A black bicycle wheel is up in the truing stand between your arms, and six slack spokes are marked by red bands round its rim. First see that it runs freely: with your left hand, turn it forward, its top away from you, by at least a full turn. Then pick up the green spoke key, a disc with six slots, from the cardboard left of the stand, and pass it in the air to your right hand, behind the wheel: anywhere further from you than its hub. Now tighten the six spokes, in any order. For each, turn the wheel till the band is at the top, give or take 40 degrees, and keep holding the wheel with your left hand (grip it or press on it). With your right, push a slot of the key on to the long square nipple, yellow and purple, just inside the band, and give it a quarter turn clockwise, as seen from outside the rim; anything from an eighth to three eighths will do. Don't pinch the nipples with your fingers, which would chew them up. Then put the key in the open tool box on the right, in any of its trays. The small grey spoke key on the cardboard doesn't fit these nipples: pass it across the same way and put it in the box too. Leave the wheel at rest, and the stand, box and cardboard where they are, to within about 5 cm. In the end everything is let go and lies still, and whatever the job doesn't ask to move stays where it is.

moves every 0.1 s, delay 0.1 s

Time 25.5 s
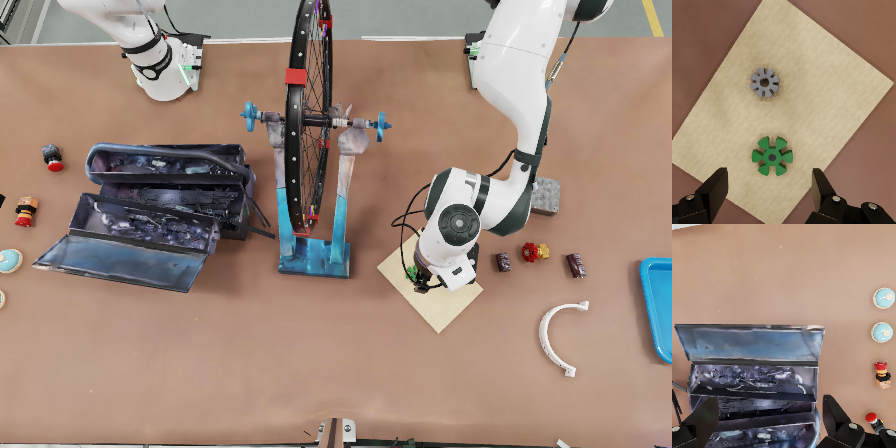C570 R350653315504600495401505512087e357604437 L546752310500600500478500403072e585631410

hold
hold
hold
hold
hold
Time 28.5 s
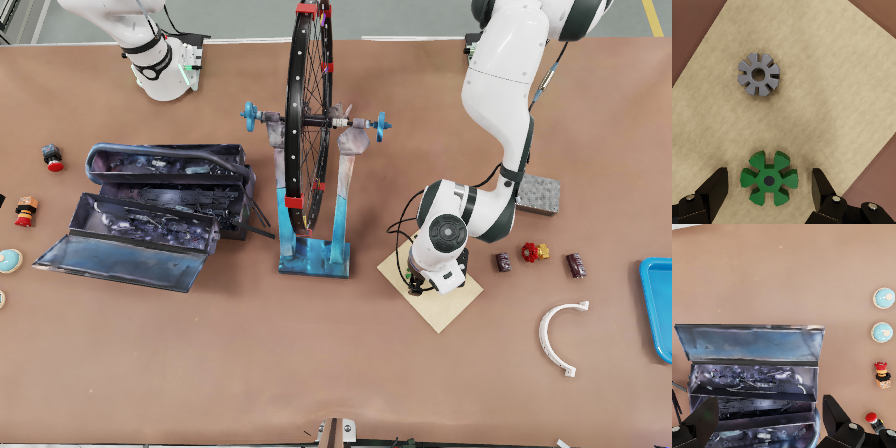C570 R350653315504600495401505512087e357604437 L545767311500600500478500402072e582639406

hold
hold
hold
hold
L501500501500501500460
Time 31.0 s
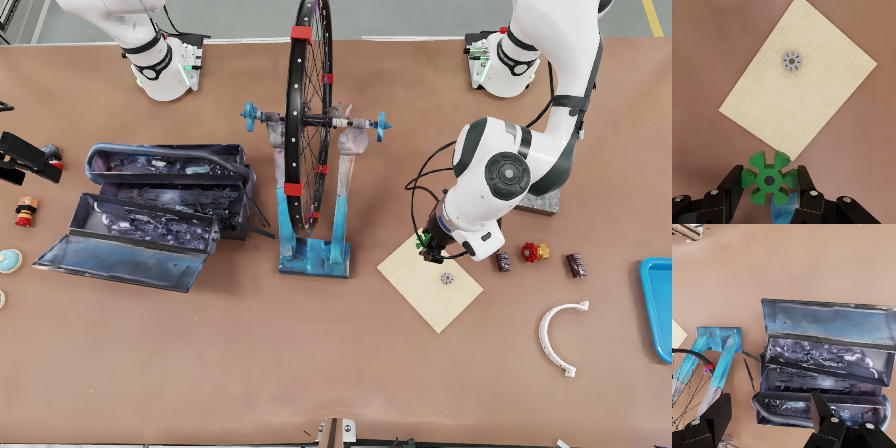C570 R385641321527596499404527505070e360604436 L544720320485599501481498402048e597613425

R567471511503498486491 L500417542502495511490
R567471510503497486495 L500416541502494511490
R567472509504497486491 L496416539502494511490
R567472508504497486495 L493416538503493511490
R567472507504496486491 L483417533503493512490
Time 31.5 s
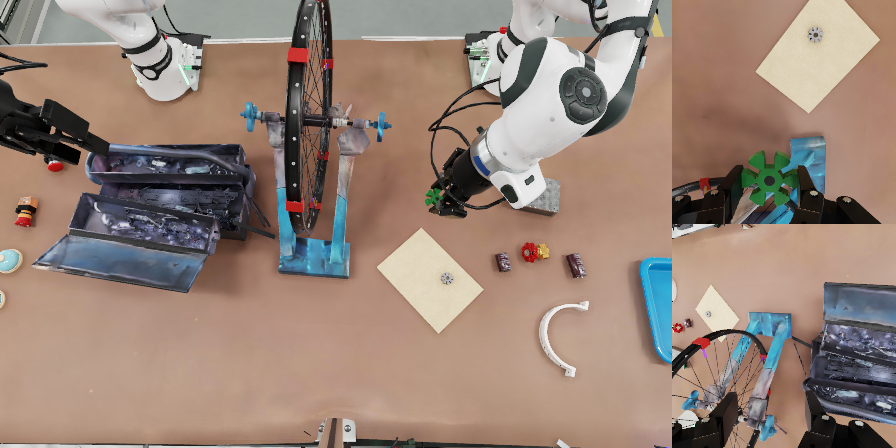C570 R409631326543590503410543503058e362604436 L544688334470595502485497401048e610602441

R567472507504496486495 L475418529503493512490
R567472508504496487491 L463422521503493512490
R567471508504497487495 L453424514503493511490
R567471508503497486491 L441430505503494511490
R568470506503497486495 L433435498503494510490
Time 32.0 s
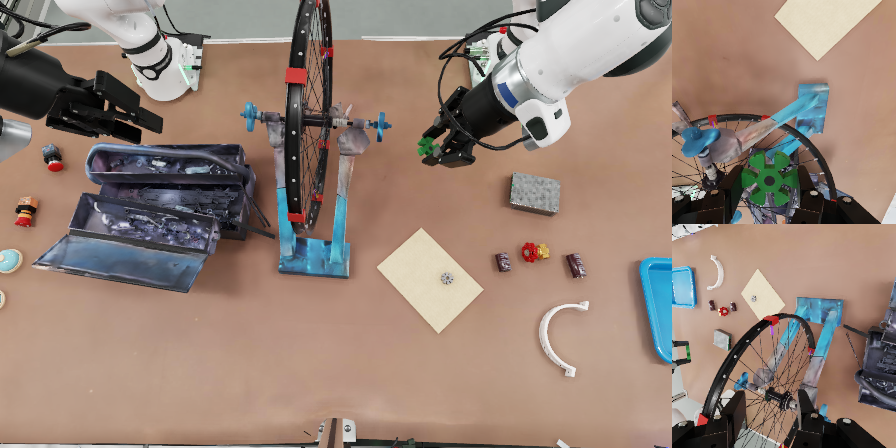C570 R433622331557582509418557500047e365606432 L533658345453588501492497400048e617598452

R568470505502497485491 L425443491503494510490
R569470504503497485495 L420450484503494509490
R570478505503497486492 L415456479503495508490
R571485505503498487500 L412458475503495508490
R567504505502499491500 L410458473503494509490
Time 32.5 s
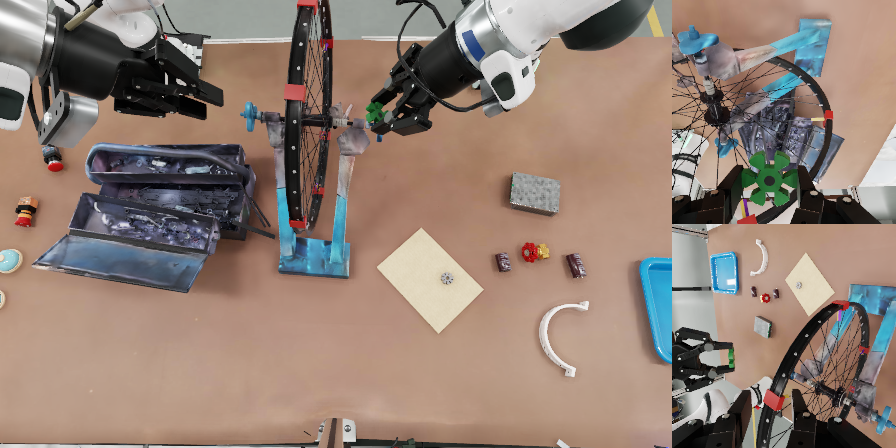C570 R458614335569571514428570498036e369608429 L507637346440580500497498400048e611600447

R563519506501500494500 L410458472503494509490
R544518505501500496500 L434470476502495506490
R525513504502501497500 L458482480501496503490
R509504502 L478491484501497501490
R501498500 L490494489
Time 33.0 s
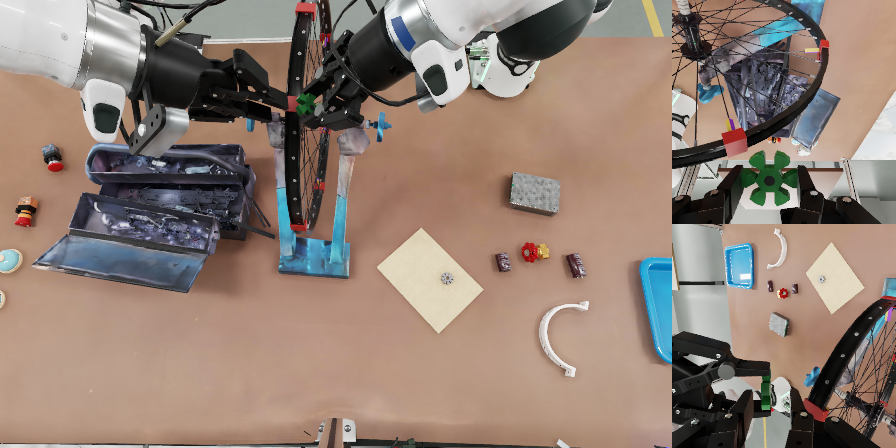C570 R476619337572568516432573498034e374609427 L484627341434575499501500400048e599606436

R501496500 L494494492
R501496500 L495495493
R500496501 L496496494
R499497502 L497496494
R499499502 L498496495
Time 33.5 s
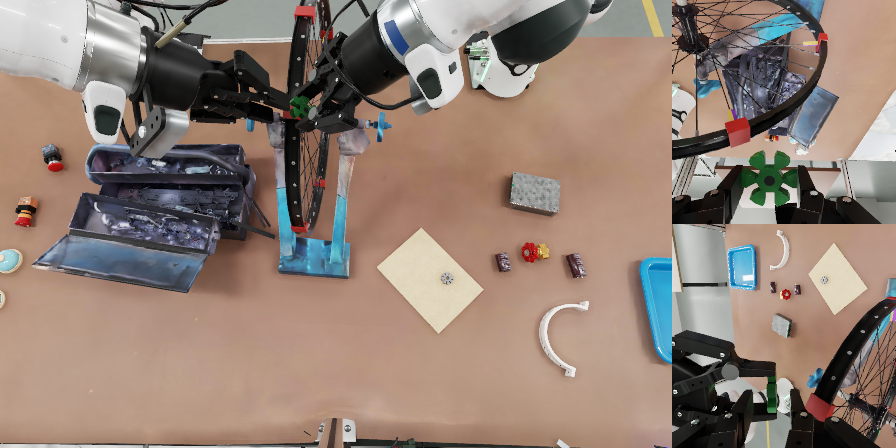C570 R476618337573567515433574498034e374609428 L482626340433575499503501400048e597608434

R499499502 L500496497
R499500502 L501497499
R500500502 L502498500
L502500501
L502501501
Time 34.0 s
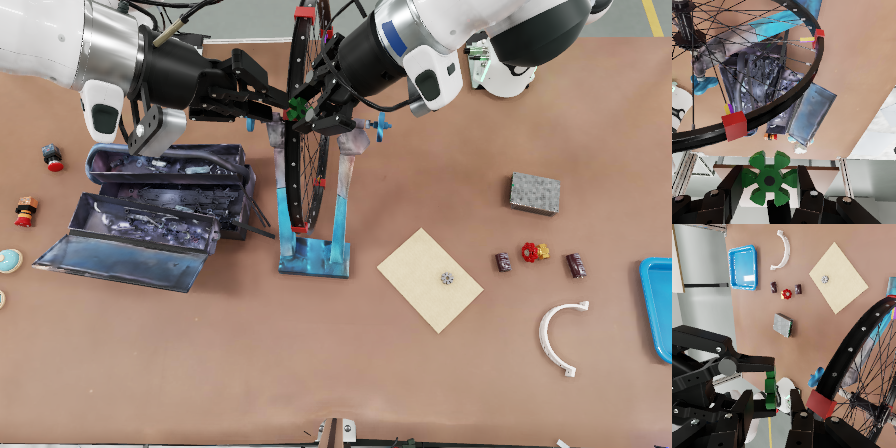C570 R476618337573566515433574499034e373609428 L481625338433574499503501400048e596609432

L502501501
L502501501
L502501501
L502501501
L502501501
L502501501
L501501501
L501501501
L501501501
L501501501
L501501501
R509505501500500501500 L501501501
R518511503501499502500 L501501501
R523517504 L501501502
R526523503
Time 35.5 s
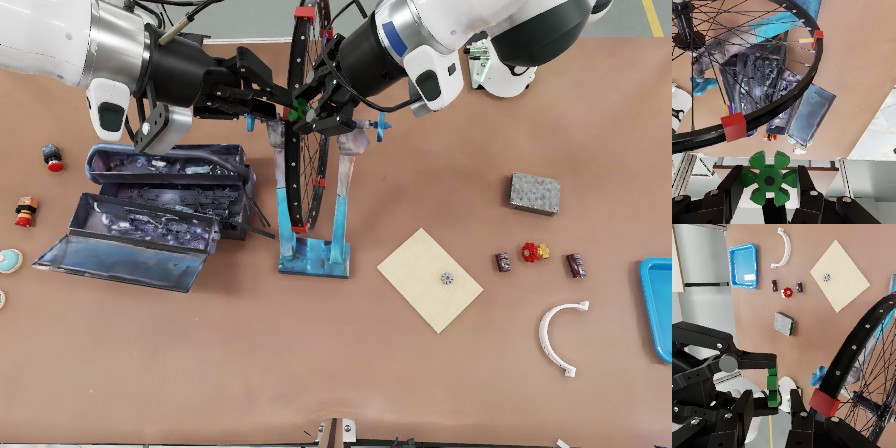C570 R478619338574566516433575500034e374609429 L482625338434575499503501400047e596609432

R519520499
R511515498
R504509497499501503500
R500505496498501503500
R500505496498501503500
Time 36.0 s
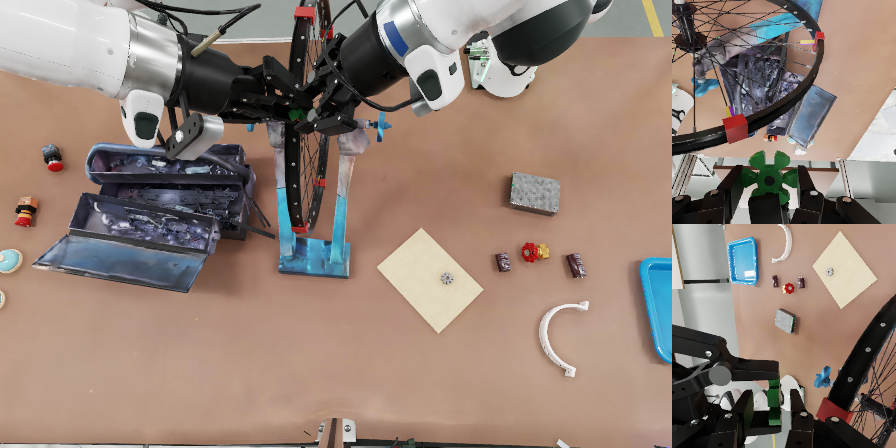C570 R484623340574565517434575501034e375609428 L482626339434575499503501400047e596609433

R500505497498500503500
R500505497498500503500
R500504498 L498500499
R500502497 L498500499
R500501497 L498500499
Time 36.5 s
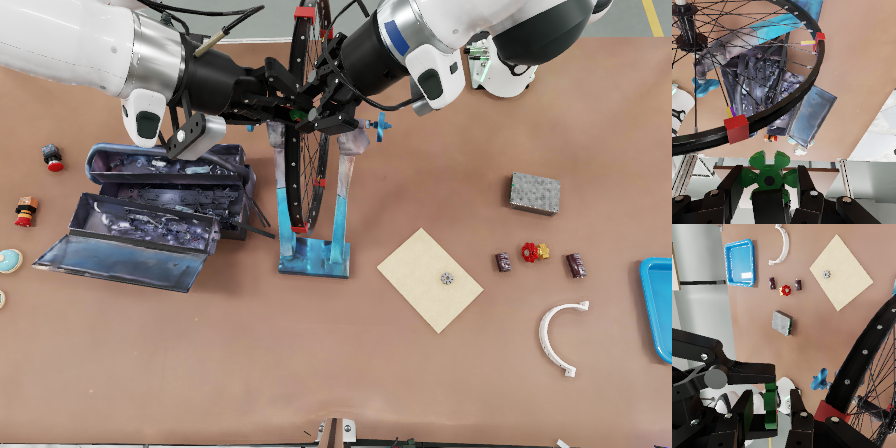C570 R484624339572567516432574500034e375609428 L482626339434575499503501400047e596608433

R500500497 L498500499
R500499498 L498500499
R500499498 L499500499
R501499499 L499500498
R501499499
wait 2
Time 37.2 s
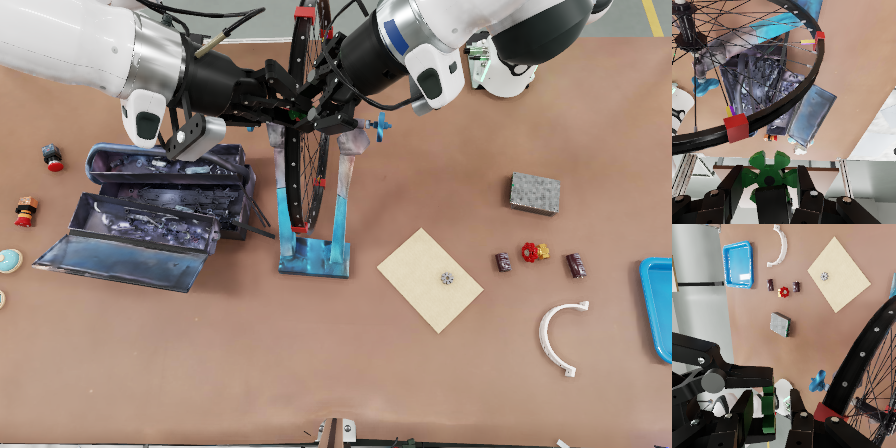C570 R483624339572567516432573499034e376609428 L482625339434575499503501400047e596608433

hold
hold
hold
hold
hold
R499500501501500500465
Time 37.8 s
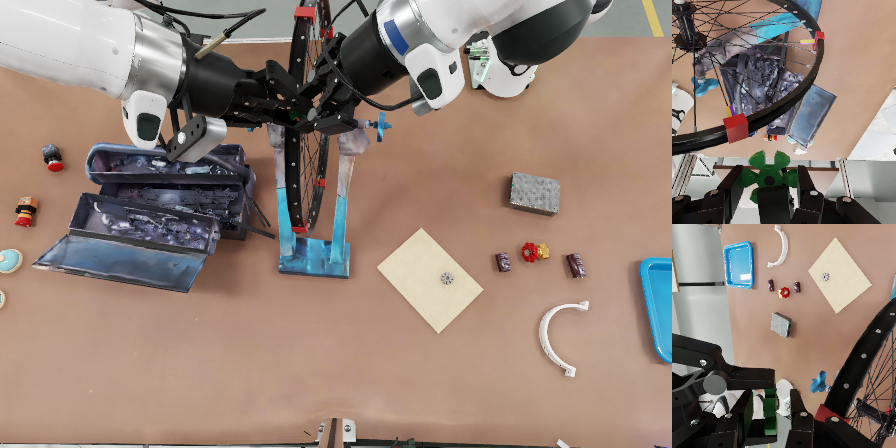C570 R484624338572567516432573499034e376610428 L482625339434575499503501400047e596608433

R499500501501500500466
R499500501500500500466
R499500501500500500480
R499500501500500500490
R499500501500500500490
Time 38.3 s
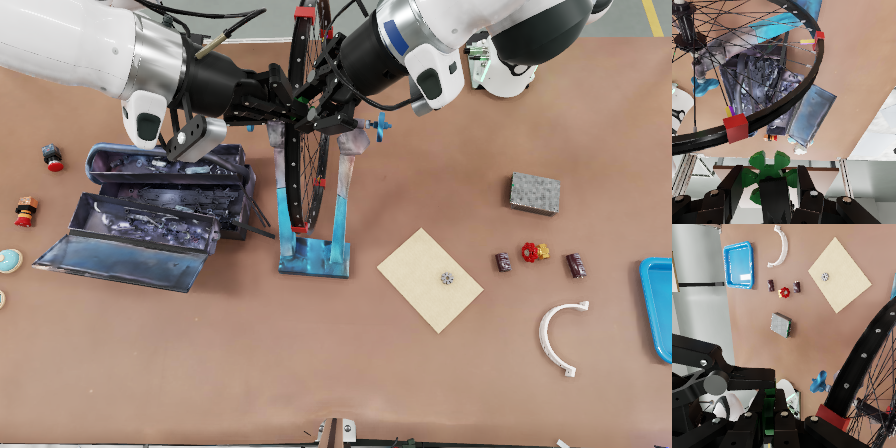C570 R484624338572567516432573500010e376610428 L482626339434575499503501400048e596608433

R499500501500500500490
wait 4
L499500499500500500525
L499500500500500500525
L499500500500500500525
L500500500500500500520
L500499500500500500508
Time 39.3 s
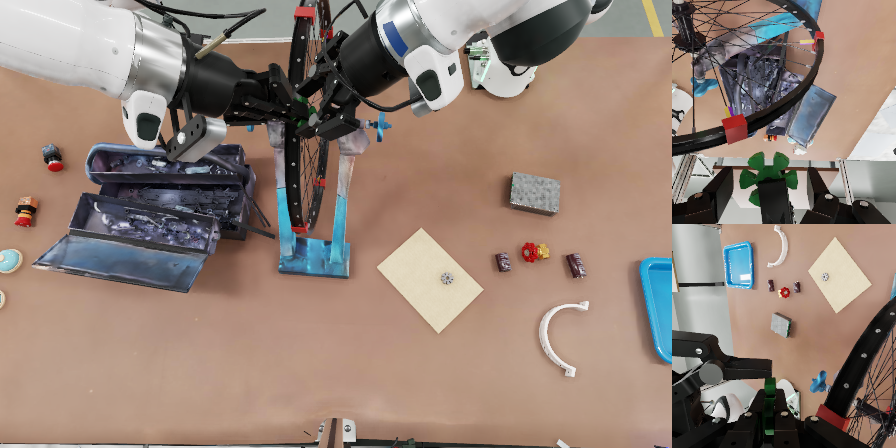C570 R484624338572567516432573500010e376610428 L482626339434575499503501400068e596608433

L500498501
L500497501
L500497501
L500497501
L500498501
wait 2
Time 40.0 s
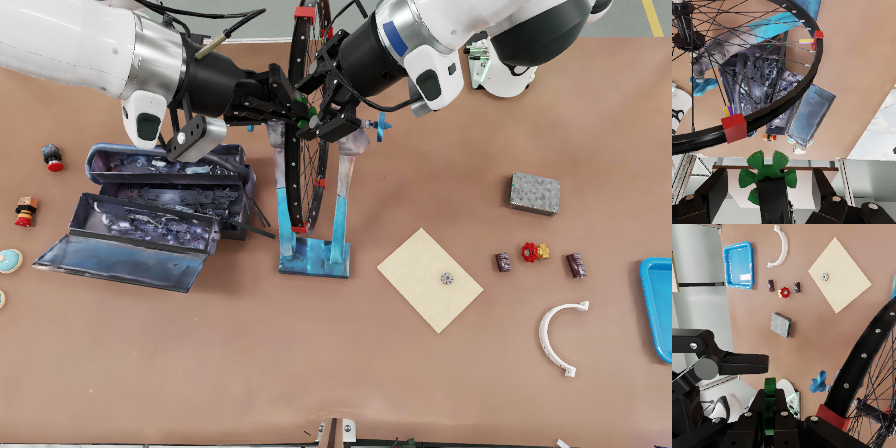C570 R484624338572567516432573500010e376610428 L482626338433575498503500400072e596608433

R481488500502498498490 L524500506495503503500
R462476498504497495490 L547500510490506506500
R453486503510492486490 L553503520481511511487
R453500509515487477490 L553506534475515516487
R459521514518484472490 L546511546470517519479
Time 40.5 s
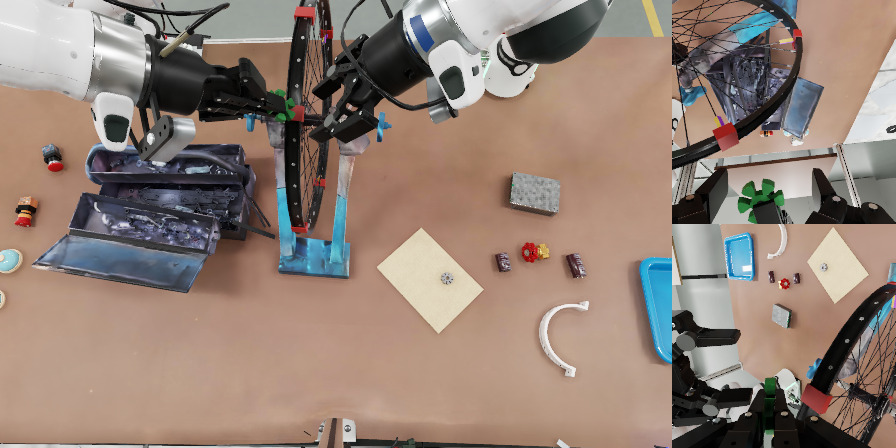C570 R474621340574563523435576502010e372609427 L488624337428569493495485401066e602605439

R466536517520484470490 L540518552468518520490
R474541519521484469490 L536522552467518519485
R479539519522484468490 L533522550466517519492
R490537514522484468490 L529520547465517519489
R500535509522484467490 L527517545465517520495
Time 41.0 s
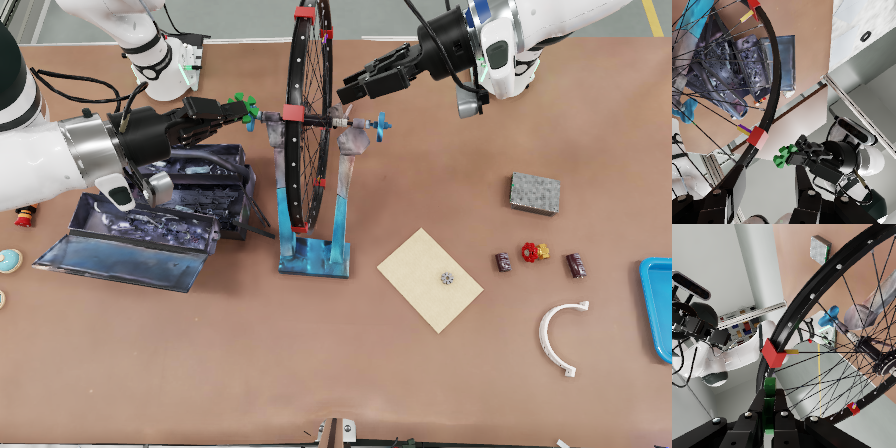C570 R459634347581526553462592513010e366611422 L498626349411544489481441421044e619597458

R518533500522484467490 L523514544465517521494
R531532494522484467490 L521513544465518521500
R528520490516489475490 L517511545465519522500
R518507487509494483490 L515508545465519522500
R508495486503498490490 L501505539471516519500
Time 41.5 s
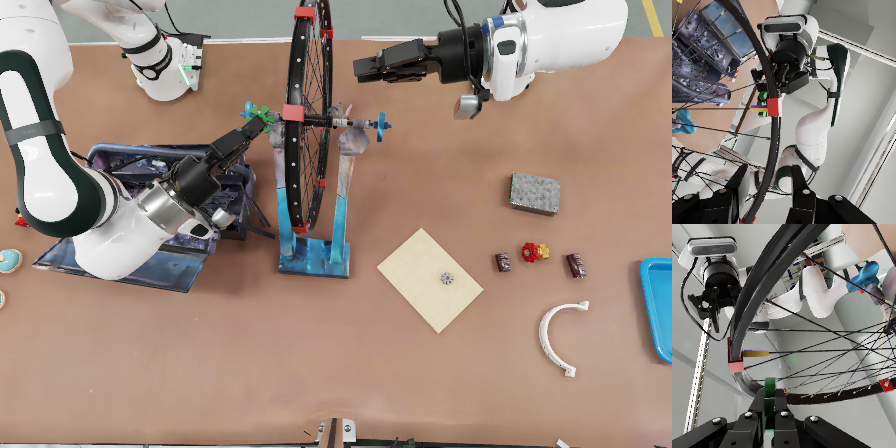C570 R464650352571484568488593535010e367624406 L503631363401517499484408463038e627597464

R503486488499500493490 L487503534477512516500
R502484490498501495490 L472500524487507511500
R503487491499501496490 L462501516494503507500
R503493493500501497490 L470502507499501504500
R502498496 L481501500
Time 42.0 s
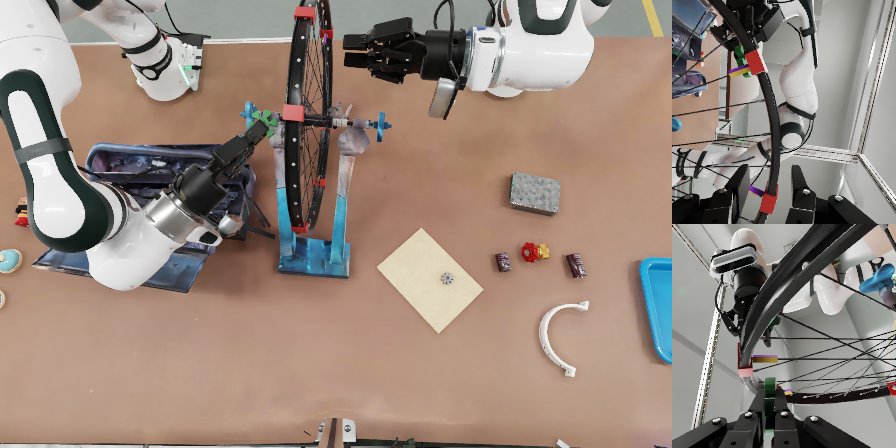C570 R465647349570480569493594534010e368628402 L497632374401504511495401489038e627597463

R502501497 L491500494
R502503497 L497499493501497502500
R501503497 L498499494501497502500
R501502498 L498499494501497502500
L498501496
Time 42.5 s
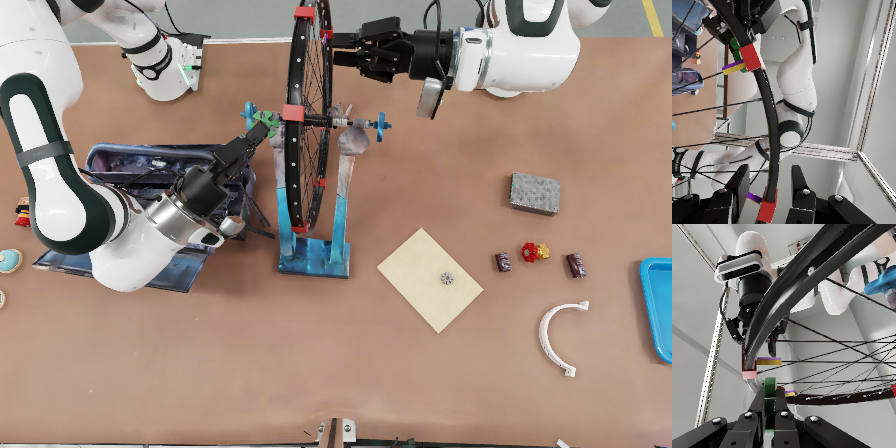C570 R466647349570478568495593535010e368629401 L493632374401503511496401489038e625597461

L498502498
L499502500
hold
hold
hold
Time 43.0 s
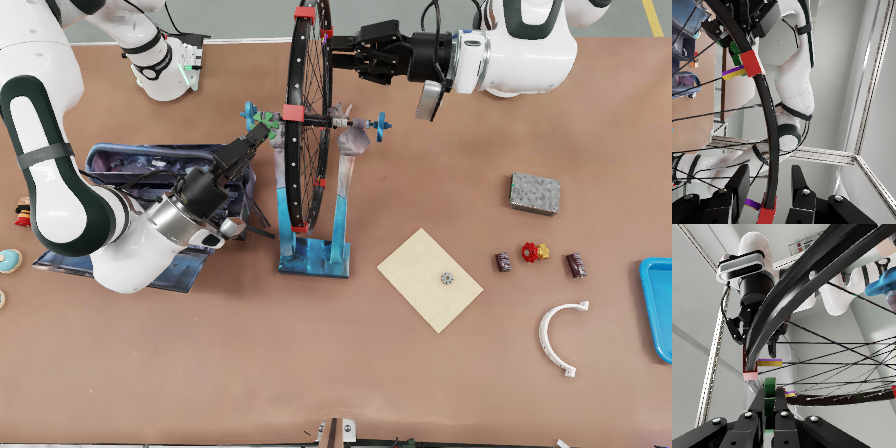C570 R466647348570478568495593535010e368630401 L493632373400502509497401488038e624597461

hold
L488500503
L475499504
L467500505
L463500503
L462500500
L463500497
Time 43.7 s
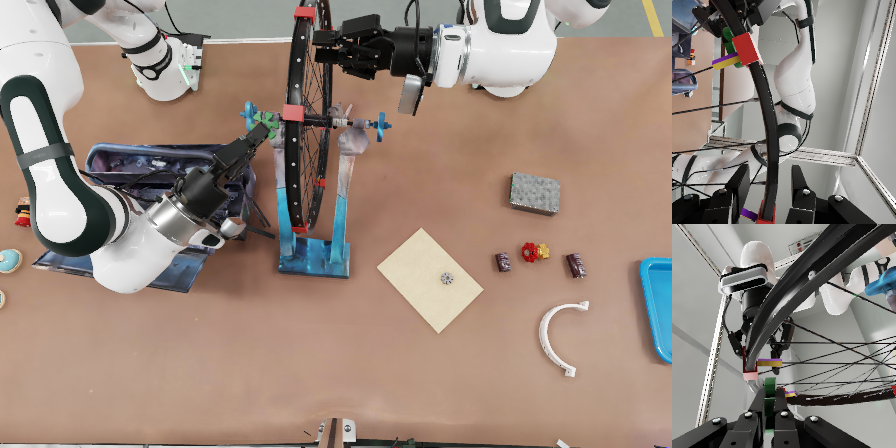C570 R466647348570478568495593536010e368630401 L485632376400501509498401488038e622597459

L473499495
L484498494
L494498494499500500462
L501497494499500500462
L505496502496500501462
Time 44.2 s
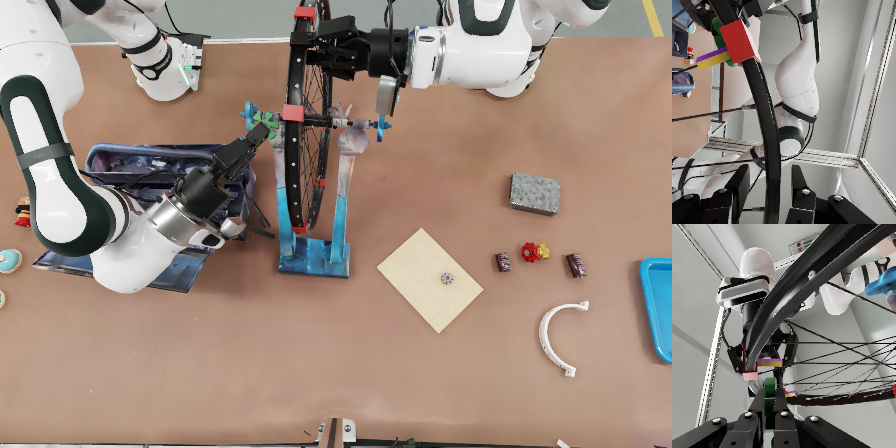C570 R466647348570478568495593536010e368630401 L477633376400502510497401488031e617598457

L508495509493500501476
L509500516491500500488
L509500521489500500488
L509500517491500500488
L508500512494500500490
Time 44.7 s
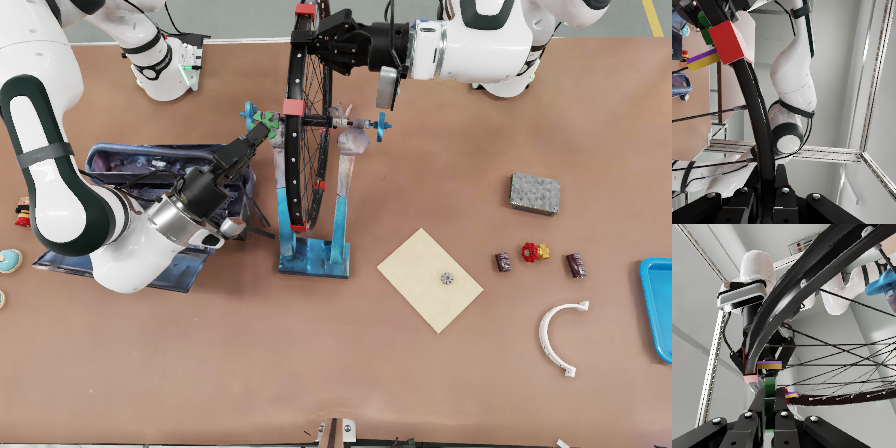C570 R466647348570478568495593535010e368630401 L477631378401501510498400494013e618597458

L508500507497500500490
L508501504
L507501504
L507501504
L507501504
L507501503
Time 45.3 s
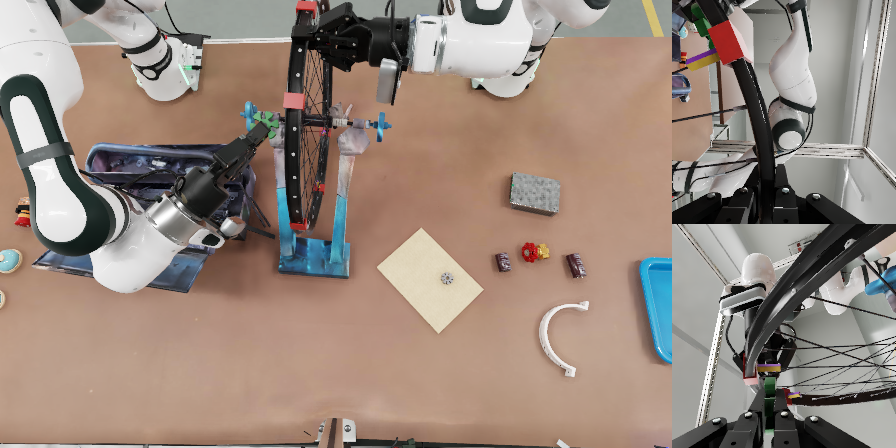C570 R466647348569478568494593536009e368629401 L477631380401501510498400497013e619597459

L507501501
L506501499
L506501498
L506501497
L506501497
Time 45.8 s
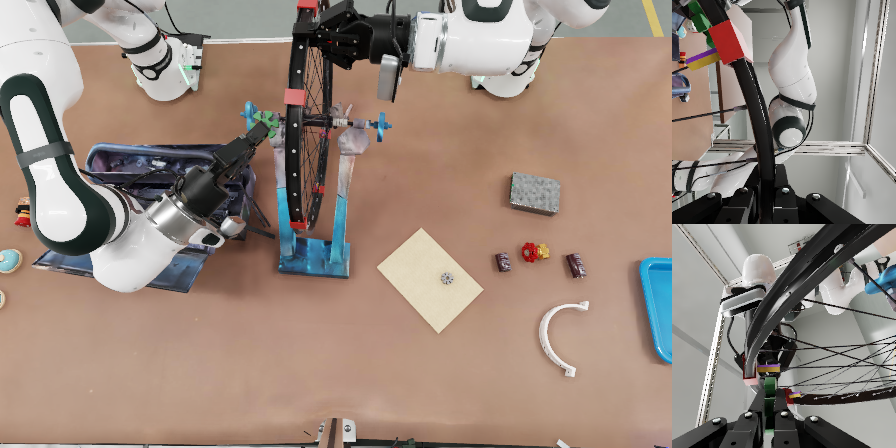C570 R466647348570478568494593536009e368629401 L478631382401501511498400499013e620597460

R509498504498500500491 L506501497
R519495509497501500490 L506501497
R523494513497501500491 L506501497
R524495516 L506501497
R518497513 L506501497
R511499508 L506501497
R506500503 L506501497
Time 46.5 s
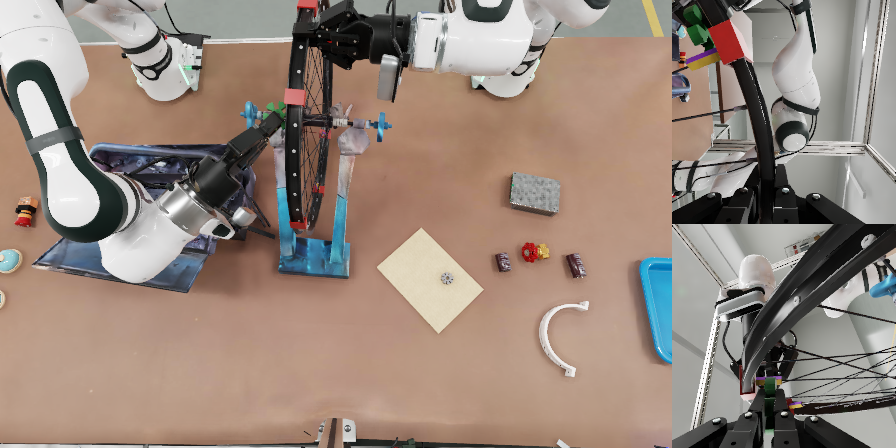C570 R472645352570480569493594534009e369627404 L478631382401501511498400499013e620597460

R503501500 L506501497
R503501499 L506501497
R502500499 L506501497
R502499499 L506501497
R502498499 L506501497
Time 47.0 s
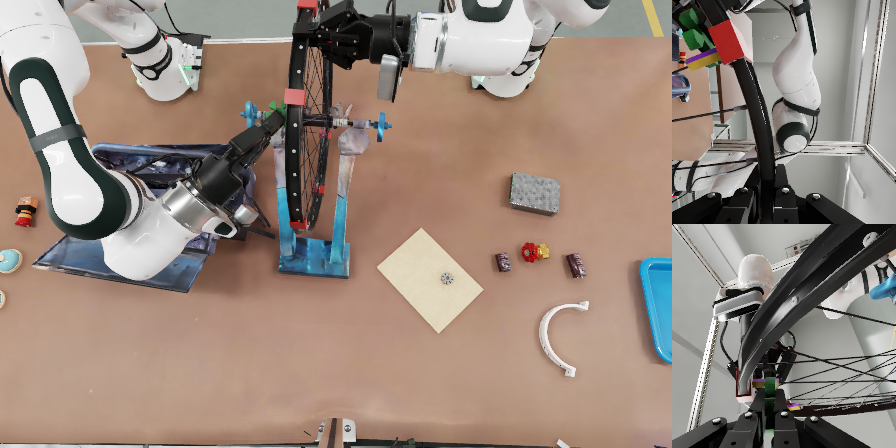C570 R472646353570481568494594533009e370626404 L478631382401501511498400499013e620597460

R502499499 L506501497
R501499499 L506501497
L506501497
L506501497
L506501497
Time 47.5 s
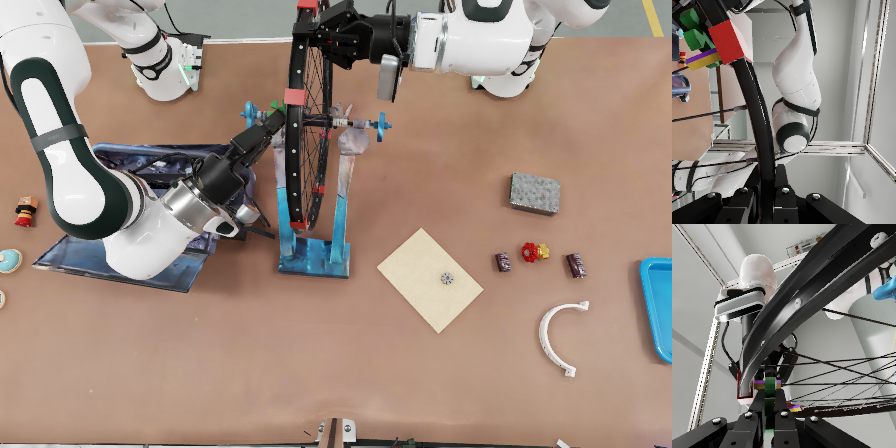C570 R473645353570480568495594533009e370626404 L478631382401501511498400499013e620597460

L506501497
L506501497
L506501497
R504499502 L506501497
R508497505 L506501497
R513497508 L506501497
R515496510 L506501497
R512497509 L506501497
R507497506 L506501497
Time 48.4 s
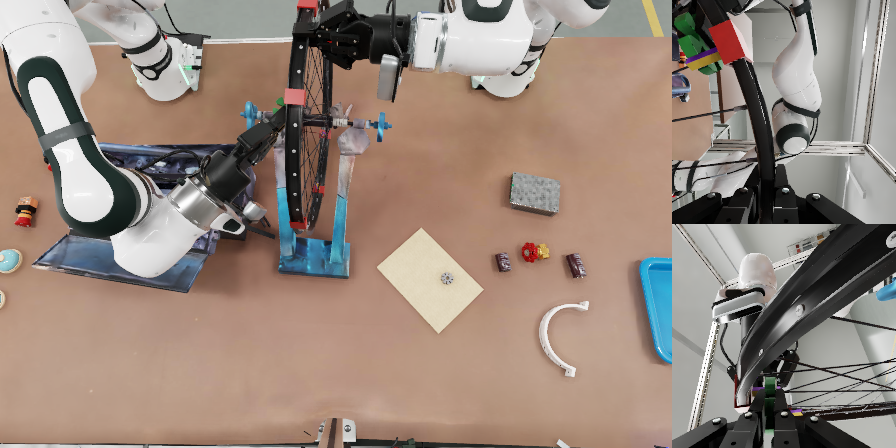C570 R476645355570479569495594533009e371626405 L478631382401501511498400499013e620597460

R503498503 L506501497
R502498501 L505501496
R502498501 L505501496
R502498501 L505501496
R501498501 L505501496
R501498501 L505501496
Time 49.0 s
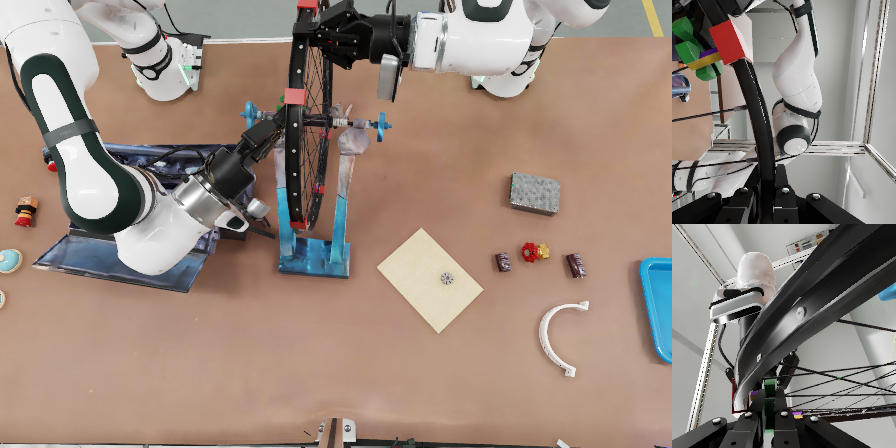C570 R477645355570480569495594533009e372626405 L478631382401501511498400499013e620597460

R501499501 L505501496
R502499501 L505501496
R502499501 L505501496
R501499501 L505501496
R502497501500507503491 L505501496
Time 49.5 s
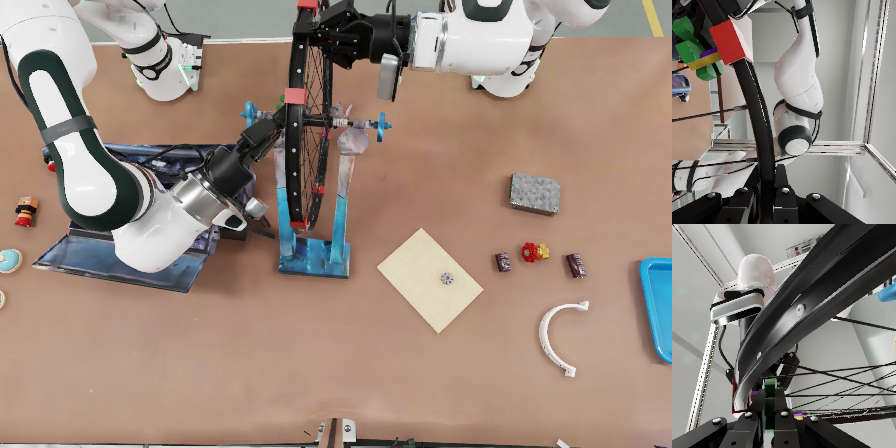C570 R477645356571480568495594533009e371624407 L478631382401501511498400499012e620597460

R502495502499515506491 L505501495
R502494503499522508491 L505501495
R501493504498526509491 L505501495
R500492505498528510491 L505501495
R500491506498528509491 L505501495
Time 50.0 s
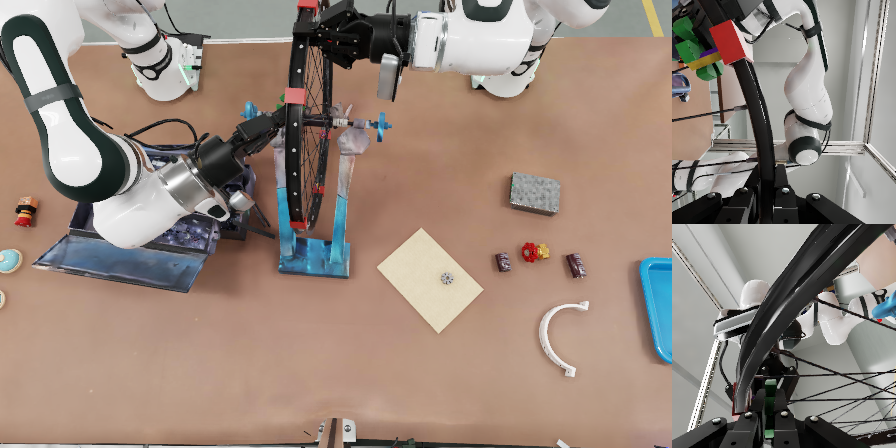C570 R477645355583487554494594533009e368615418 L478631382401501511498400499012e620597460

R500490507498528509491 L505501495
R500489508498527508491 L505501495
R500489509498526508491 L505501495
R501490510498526508491 L505501495
R502490510499525507491 L505501495
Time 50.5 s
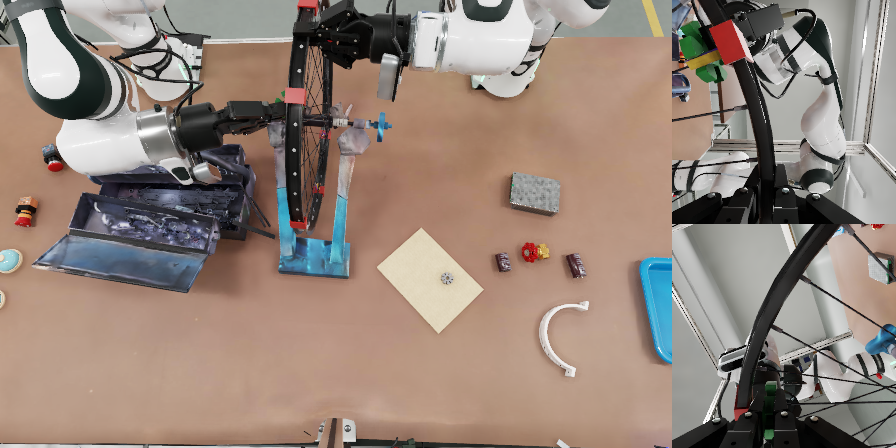C570 R476644355598500520493594533009e366602445 L478631382401501511498400499012e620597460

R502490510499524507491 L505501495
R503490510499524507491 L505501495
R504490510500523507491 L505501495
R505490509500523507491 L505501495
R506490509500522507491 L505501495
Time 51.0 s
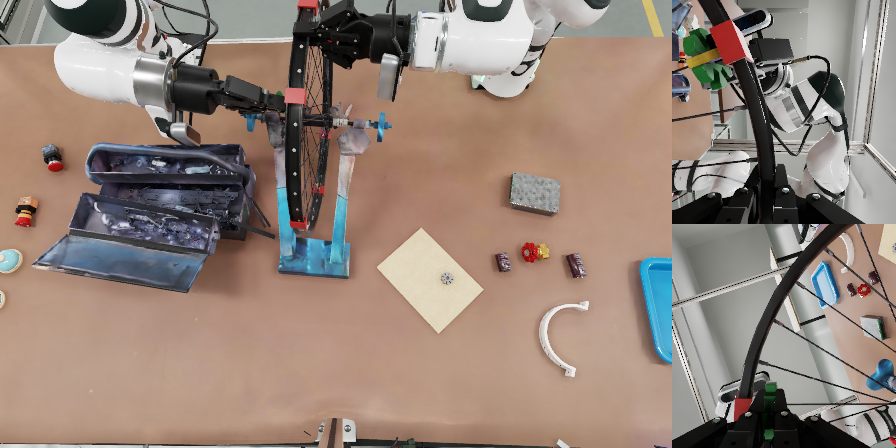C570 R475644356598512484494595532009e366600471 L478631382401501511498400499012e620597460

R507490508500522507491 L505501495
R507489508500522506491 L505501495
R508488506500514503491 L505501495
R509487505500505500491 L505501495
R499482509501499496491 L505501495
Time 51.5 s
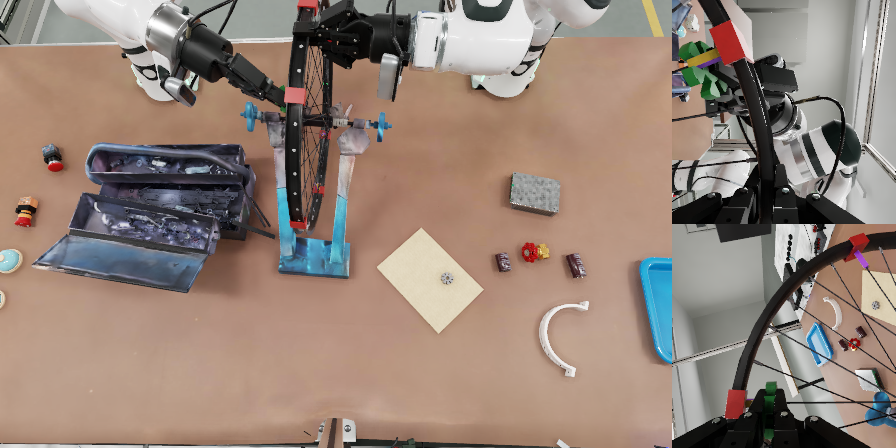C570 R474645359586524454491594532009e366602487 L478631382401501511498400499012e620597460

R490478514501496495491 L505501495
R481475521501496495491 L505501495
R475471528500496495491 L505501495
R483472526500494496491 L505501495
R495475524500493496491 L505501495
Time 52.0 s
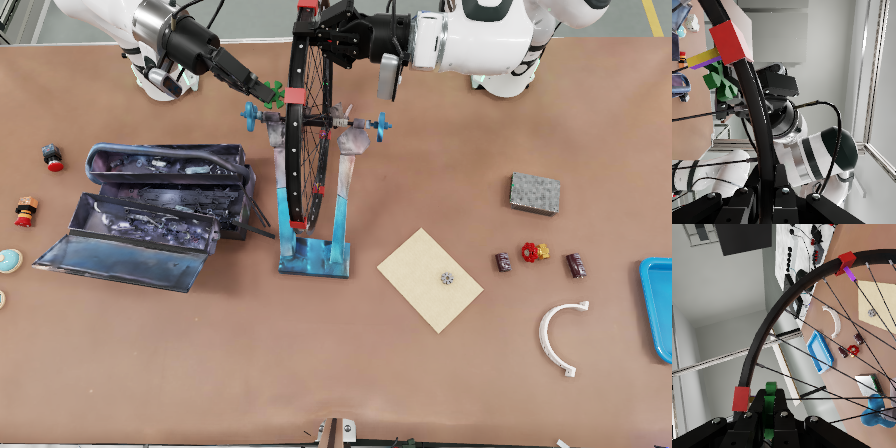C570 R466644361584523451493594533009e364604493 L478631382401501511498400499012e620597460

R505479518500493497491 L505501495
R511483513501492497491 L505501495
R514484509501492497491 L505501495
R514484508501492497491 L505501495
R512485506501494498491 L505501495
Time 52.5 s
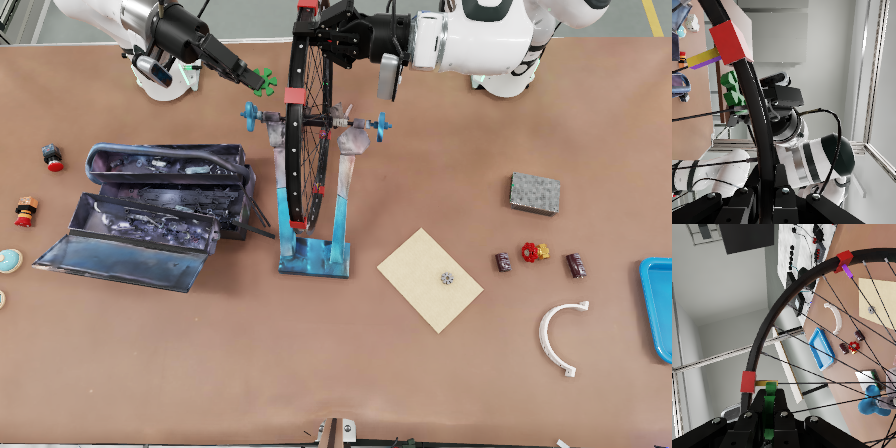C570 R464641365585522452494594533009e361607499 L478631382401501511498400499012e620597460

R510487503500496498491 L505501495
R508490500 L505501495
R505495498 L505501495
R503500497 L505501495
R501502496 L505501495
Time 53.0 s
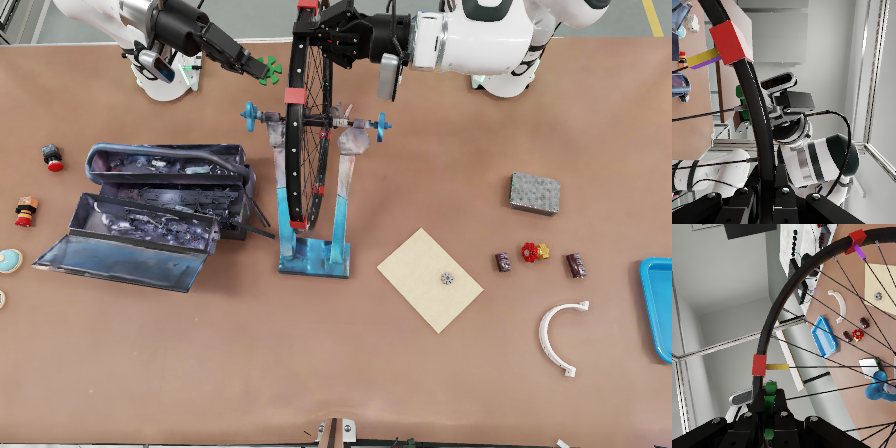C570 R466637367587520456495594532009e360607499 L478631382401501511498400499012e620597460

R501503496 L505501495
R501502497 L505501495
R501501497 L505501495
R500500498 L505501495
L505501495
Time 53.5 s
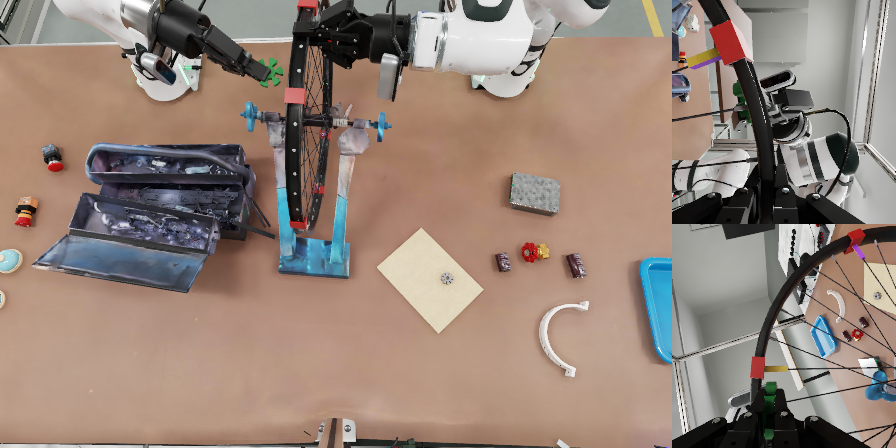C570 R467638366587521456495594533009e360606497 L478631382401501511498400499012e620597460

L505501495
L505501495
L505501495
R495509483500490497491 L504502484506498499490
R491518466501480493491 L503502473511498499490
R487524454502472490491 L501506452521498498490
R484530445504469488491 L498511432530499497490
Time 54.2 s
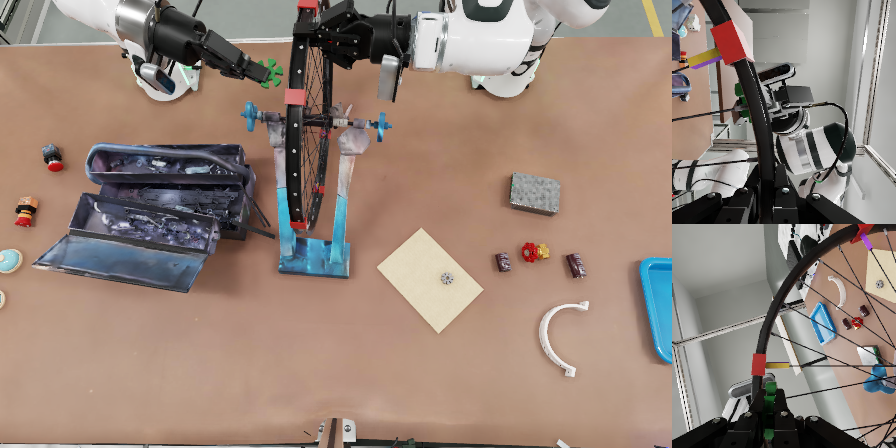C570 R466639364593518468493594532009e360604491 L478631381401501510498400496013e619597459

R491525449504468487491 L496518420535500496490
R499518458503467487491 L494526415537501496490
R507509472503466487491 L492534417537501495490
R510502483502465486491 L492541420536502495490
R512496491502465486491 L494540434531502495490
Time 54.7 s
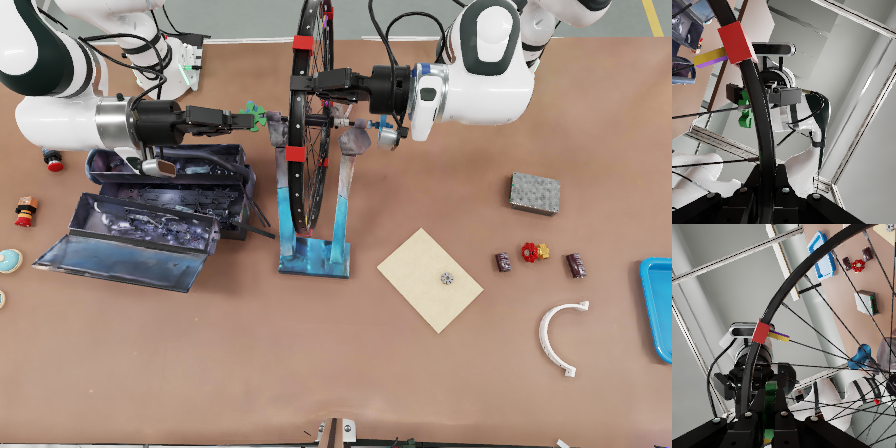C570 R460648351600503509494593535009e363601452 L477636357400500508497410457013e608601447

R511493495501465486491 L496538445526502496490
R511491496501465486491 L500528464517502497490
R511490497501465486491 L503519477510503498490
R509491496501474489491 L504511488506503499490
R507491496501484493491 L504508492503503499490
